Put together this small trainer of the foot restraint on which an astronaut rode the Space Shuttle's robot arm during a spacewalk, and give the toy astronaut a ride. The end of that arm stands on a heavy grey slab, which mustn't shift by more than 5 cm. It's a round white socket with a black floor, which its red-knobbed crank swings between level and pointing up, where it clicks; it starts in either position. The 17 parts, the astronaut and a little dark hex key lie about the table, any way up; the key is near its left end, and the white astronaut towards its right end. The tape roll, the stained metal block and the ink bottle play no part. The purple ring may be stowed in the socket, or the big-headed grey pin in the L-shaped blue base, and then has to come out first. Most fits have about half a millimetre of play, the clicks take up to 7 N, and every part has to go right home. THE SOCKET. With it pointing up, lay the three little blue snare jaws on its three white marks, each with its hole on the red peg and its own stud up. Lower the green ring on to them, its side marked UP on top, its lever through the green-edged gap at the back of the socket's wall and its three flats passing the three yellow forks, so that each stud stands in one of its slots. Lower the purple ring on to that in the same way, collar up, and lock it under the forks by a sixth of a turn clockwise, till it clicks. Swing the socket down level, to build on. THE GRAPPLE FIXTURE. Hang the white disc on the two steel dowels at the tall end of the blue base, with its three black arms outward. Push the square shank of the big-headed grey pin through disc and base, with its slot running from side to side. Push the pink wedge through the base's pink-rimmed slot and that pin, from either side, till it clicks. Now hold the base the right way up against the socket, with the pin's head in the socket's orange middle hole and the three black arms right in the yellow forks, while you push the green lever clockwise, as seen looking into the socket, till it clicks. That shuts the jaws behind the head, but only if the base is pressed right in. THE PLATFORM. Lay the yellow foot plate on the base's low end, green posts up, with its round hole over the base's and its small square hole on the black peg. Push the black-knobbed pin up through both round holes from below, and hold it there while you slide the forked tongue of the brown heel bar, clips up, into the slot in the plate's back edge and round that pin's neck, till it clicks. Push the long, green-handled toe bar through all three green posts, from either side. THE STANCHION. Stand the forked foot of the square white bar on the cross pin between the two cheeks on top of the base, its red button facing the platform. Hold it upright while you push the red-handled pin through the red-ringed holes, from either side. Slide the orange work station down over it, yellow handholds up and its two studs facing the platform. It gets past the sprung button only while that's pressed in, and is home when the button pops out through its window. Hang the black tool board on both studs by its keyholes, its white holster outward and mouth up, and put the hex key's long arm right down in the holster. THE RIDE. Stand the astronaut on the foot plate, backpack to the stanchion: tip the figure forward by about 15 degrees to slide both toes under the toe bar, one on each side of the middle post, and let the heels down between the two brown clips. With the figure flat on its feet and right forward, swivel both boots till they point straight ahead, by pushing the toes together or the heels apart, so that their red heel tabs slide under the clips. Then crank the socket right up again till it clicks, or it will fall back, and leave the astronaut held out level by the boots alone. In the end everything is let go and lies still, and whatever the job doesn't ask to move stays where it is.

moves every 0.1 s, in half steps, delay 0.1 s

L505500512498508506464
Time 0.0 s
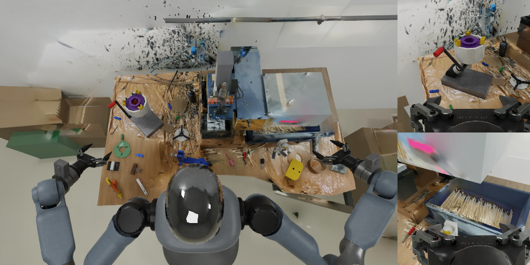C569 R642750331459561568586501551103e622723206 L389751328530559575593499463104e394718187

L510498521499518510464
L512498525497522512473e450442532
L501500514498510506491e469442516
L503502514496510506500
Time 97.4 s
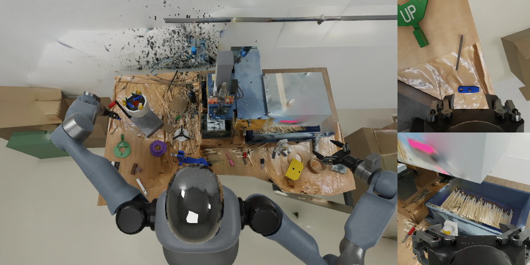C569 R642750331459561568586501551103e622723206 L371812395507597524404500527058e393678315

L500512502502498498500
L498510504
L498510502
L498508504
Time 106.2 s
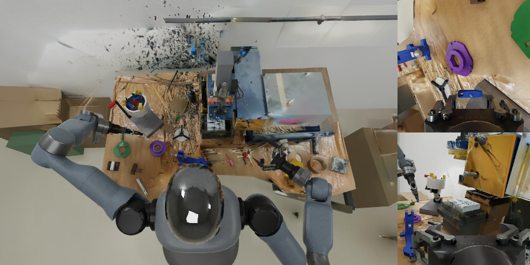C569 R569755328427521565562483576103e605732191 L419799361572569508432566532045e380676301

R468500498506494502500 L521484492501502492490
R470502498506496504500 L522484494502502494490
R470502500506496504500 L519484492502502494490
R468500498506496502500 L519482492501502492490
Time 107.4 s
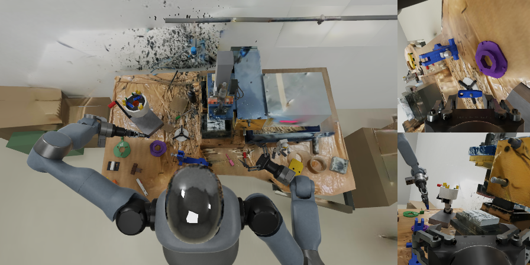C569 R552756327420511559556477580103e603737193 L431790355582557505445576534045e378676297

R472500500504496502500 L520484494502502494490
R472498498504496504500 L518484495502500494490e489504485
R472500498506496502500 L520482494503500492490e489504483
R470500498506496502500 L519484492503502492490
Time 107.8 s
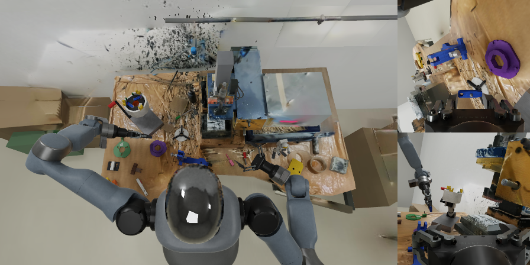C569 R546756327418508557554475580103e603739194 L435787353585552505450579535045e377676296

R468498500506494504500 L522482494501502492490
R468498500506494504500 L520482494502502494490
R472502500504496502500 L519482492502502494490
R472502498504496502500 L519480492503502492490
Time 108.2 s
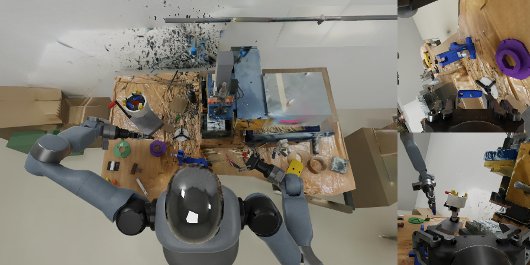C569 R539757327416505554551472581103e602743196 L440784351588547504455582536045e376676294

R472500498506496502500 L518484495501502492490
R472498500506496502500 L518484495502502494490
R470498500506496504500 L519484492502502494490e489508485
R470498498506496504500 L521482492503502492490e489508483
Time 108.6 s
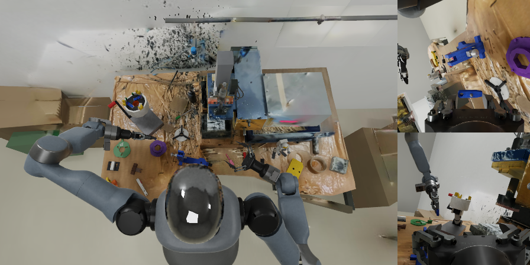C569 R533757327414501552549469582103e601745198 L444780349591542502460584537045e375677293

R470502498504496502500 L520482494503502492490
R470502500504496502500 L519484490501502492490
R470498500506496504500 L519484490501502492490
R470498498506496504500 L519484490501502492490
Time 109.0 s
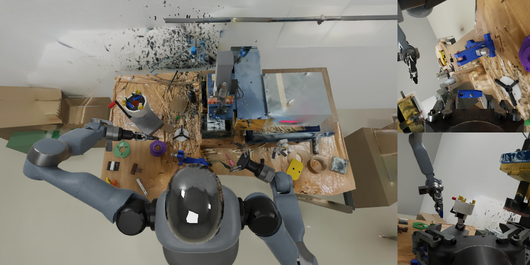C569 R528757326413499550547468582103e600748199 L448777347593537501465585539045e374678291

R474502500504496502500 L517484493502500494490
R474502500504496502500 L517486493502500494490e491508485
R472500500506496502500e481524510 L519484492504502494490
R472500500506496504500e479526510 L519484492504502494490
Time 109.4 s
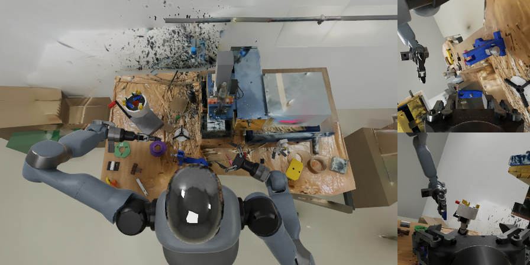C569 R522758326411496546545465582103e598752201 L453774345595532501470587540045e373679290

R472500500506496504500 L519484490502502494490
R470504500504496502500 L519484490501502492490
R470502500504496502500 L519480492503502492490
R472500500506496502500 L519484492503502492490
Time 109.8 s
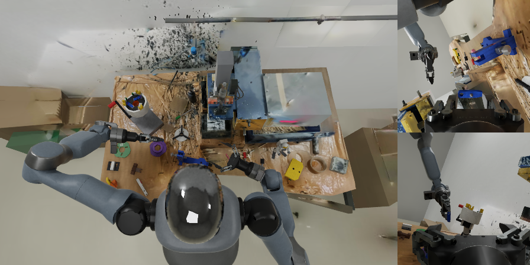C569 R516758326410493544543463582103e595756203 L456771343596528499475588541045e372679289

R474500500506496502500 L517484493502502494490e491514489
R474502500504496504500e475524510 L517486491502502494490e491514487
R472502500504496504500e473526510 L517486491504502494490
R470502500504496502500 L519486488503502492490
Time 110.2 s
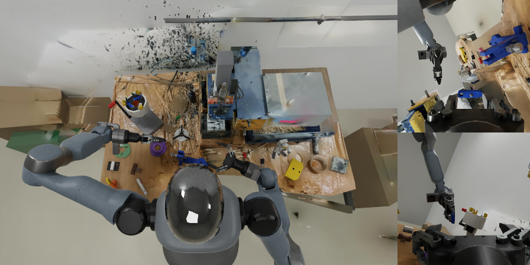C569 R510758325409490540541460582103e591760206 L461767341597522498481588543045e371681287

R470500498506496502500 L519484490501502492490
R470500498506496504500 L519486490501502492490
R472502500504496504500 L521484490504502494490
R472502500504496502500 L521486488504502494490e493512490
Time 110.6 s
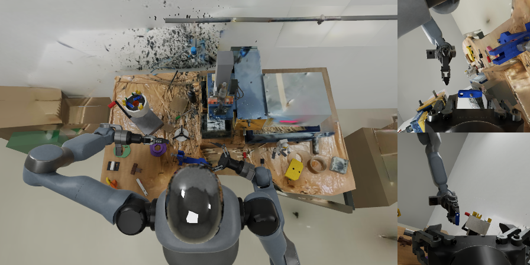C569 R505758325408488538539458582103e588763208 L464765339598517497486589544045e371682287

R474502500504496502500e473520512 L517486493504502494490e493514490
R476500502504496502500e473520512 L515490493502502494490
R478498506 L515492491502502496490
R480498504 L513492491502502496490
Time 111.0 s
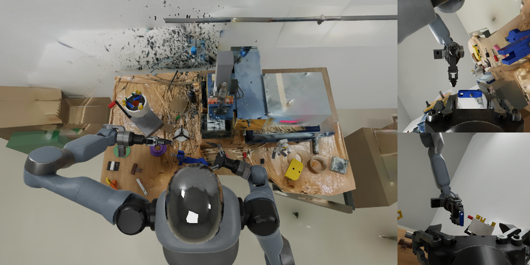C569 R499759325407486535537456582103e584767210 L468762336599513495491588546045e370684286

R482498503502498502500 L514492495502502496490
R482496503 L512494495
R484498503 L510494495502500496490e496510494
R486498503 L508494497e495512492
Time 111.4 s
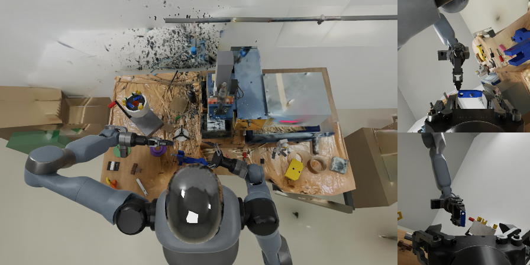C569 R496759325407485534537455582103e583768212 L471760335599510494494588546045e370684287

R488498503e509502509 L508498497502500498490
R488498503502498502500e513500509 L508496497502502498490
R490500499 L506498498
R490500501 L506496498502500498490
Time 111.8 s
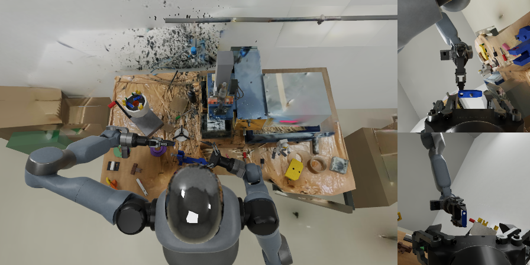C569 R494758326407484533536455582103e583769213 L472759334599508494496588547045e370685286

R490500501 L506496498
R490498503 L506498498502500498490
R490498503502500500500 L506496500
R490498503e509502509 L506496500502502498490e496514494
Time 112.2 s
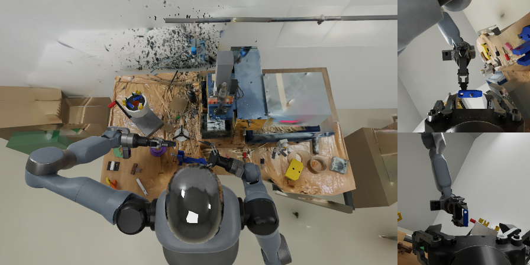C569 R492759326407485533536454581103e583769214 L474758333600507493497588548045e370686286

R490496503e511500509 L508496499e496514494
R490500499 L504500500502500498490
R490498501502498500500 L504498498
R492498501 L504498498
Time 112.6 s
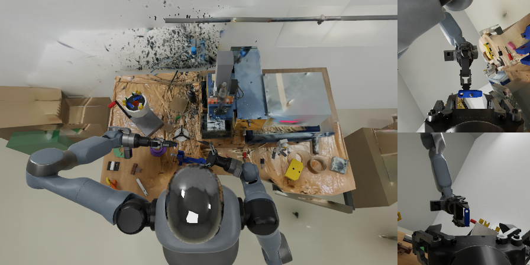C569 R490758326407484532536454581103e583770215 L475757332600505492499587549045e369687286

R496500502
L500500504
L498500506
L498500506
L498500504
hold
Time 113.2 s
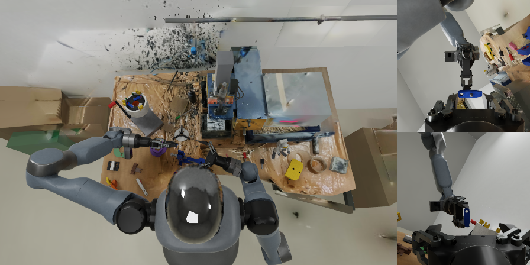C569 R489758327407484532536454581103e583770215 L476757332600505492500587549045e369687286

hold
hold
R500500500500500500460
R500500500500500500460
R500500500500500500460
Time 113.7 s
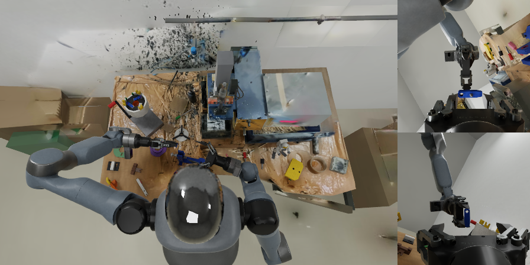C569 R489758327407484532536454581075e583770215 L476757332600505492499587549045e369687286

R500500500500500500460
R500500500500500500465
R500500500500500500477
R500500500500500500491
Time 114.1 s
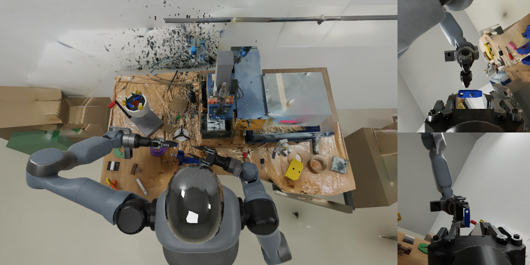C569 R489758327407484532536454581029e583770215 L476757332600505492499587549045e369687286

hold
hold
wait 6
R478496504
R458492507
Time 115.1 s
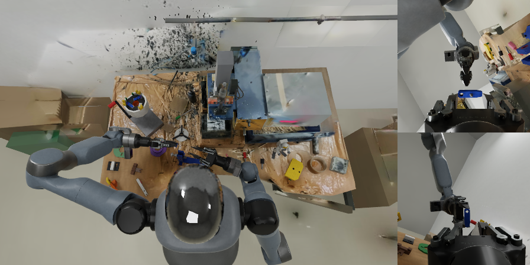C569 R489758327407484532535453581028e582771216 L476757332600505492499587549045e369687286

R451484510502502502500
R457486509
R468490506e515504519
R476492506e530500524
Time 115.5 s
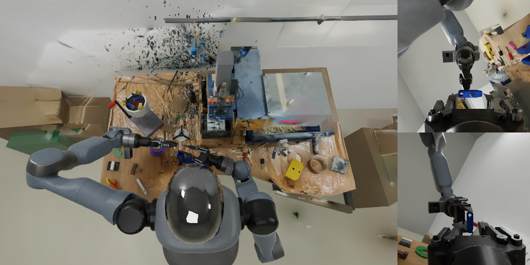C569 R479756329407483533537453580028e577774218 L476757332600505492499587549045e369687286

R478498504
R478496506
R485496507
R486496505e519500517
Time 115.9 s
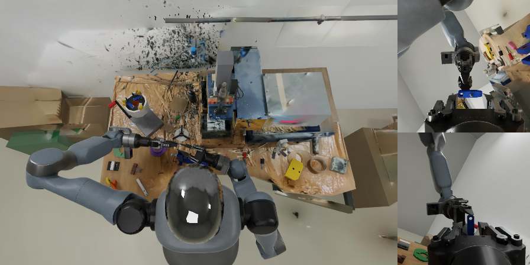C569 R476756330407484532536453580028e579774221 L476757332600505492499587549045e369687286

R490498505e527498516
R490502501
R490500503
R490498505
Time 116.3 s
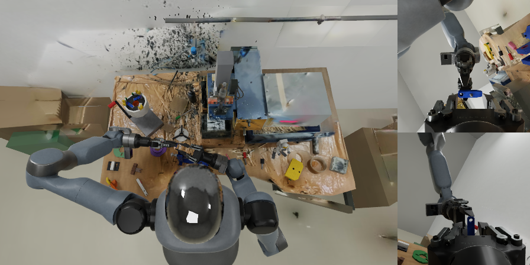C569 R473755330407484532536453580028e582775224 L476757332600505492499587549045e369687286

R492498505e515500511
R496500502e517498509
hold
hold
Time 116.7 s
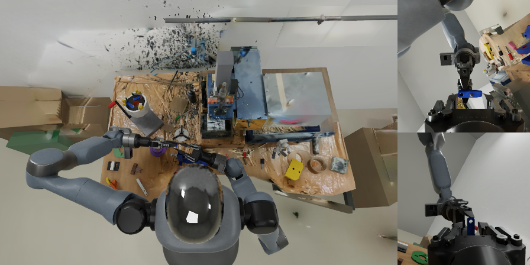C569 R472755331407484532536453580028e582775226 L476757332600505492499587549045e369687286

hold
R502502500500502500472
R502502500500502500472
R500500500500500500482
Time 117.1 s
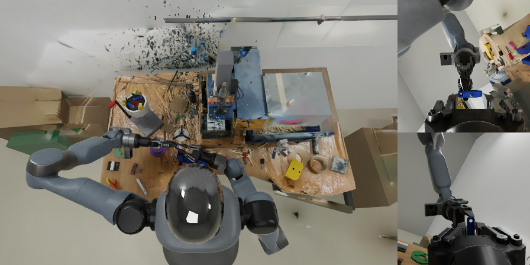C569 R472755331407483533537453580014e582775226 L476757332600505492499587549045e369687286

R500500498500500500487
R500500498500500500487
R500500498500500500487
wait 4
L500500502500500498514
L500500502500500498512
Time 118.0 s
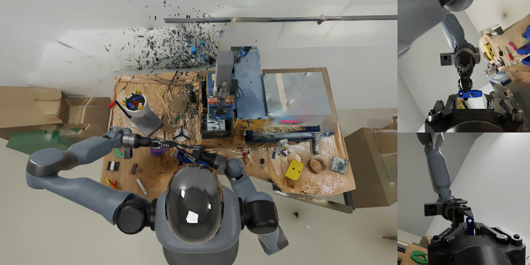C569 R472755331407484533537453580014e582775225 L476757332600505492500587549046e369687286

L500500500500500500509
L502502494
L502500496
hold
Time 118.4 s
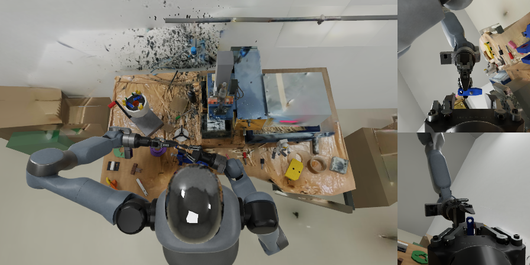C569 R472755331407484533537453580014e582775226 L476757333600505492500587549055e369687286

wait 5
R498500502500496500490 L492500501
L486500501500498498500
R500504504500496500490 L482500503500494498500
R500504500498494500490e516500521 L484502503
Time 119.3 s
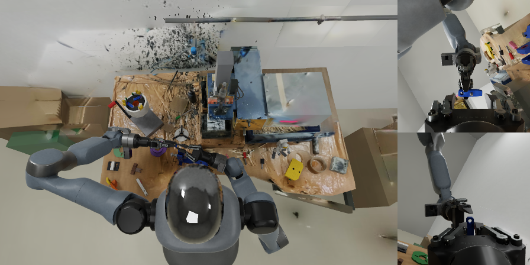C569 R472755331407483531536453581014e583775227 L474757333600504494500587549055e369688285

R498502502498494500490e518500525 L488500501
L488498503498498500500
R498502502500496500490 L488498503e492508481
R500502502500494500490 L488498503500496500500e492510481
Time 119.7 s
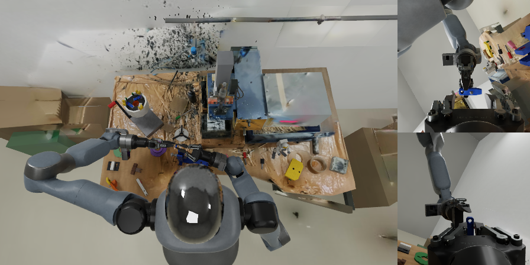C569 R472755331406483529534453582014e585775230 L472757332600504495499588548055e368688282

L488500505
R498502502498496500490 L490500503
L490500503500498498500
R498502502500494500490 L488500503
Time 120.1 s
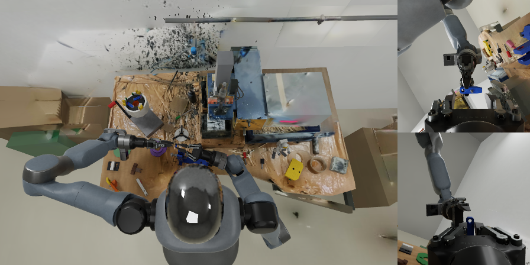C569 R472755331405483527532454583014e586775232 L470757333600504496498588548055e367689280

L488502501500496500500e492510481
L488500501e492510479
R500500500498496500490 L490500501
R500500500498494500490 L492498503498498498500
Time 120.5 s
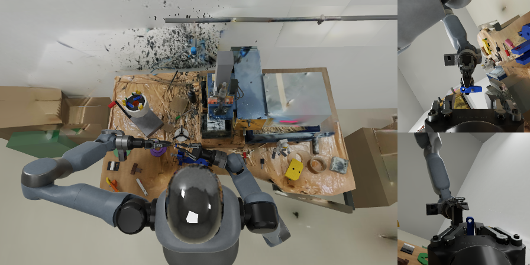C569 R471755331405483525530454584014e586776233 L468757333600504498498588548055e366690277

L494500502
L496500502
hold
hold
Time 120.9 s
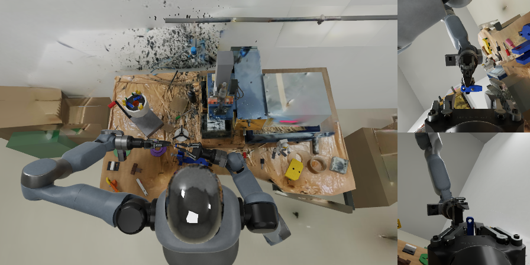C569 R471756332404484523528454584014e587776236 L467757333600503498498588547055e365690276

R496502502500486500490 L494500502496484498472
R492504505498472500490 L490500503492470497472
R493506513498470498490 L494496496490466495479
R493510513498472498490 L500490498489466493494
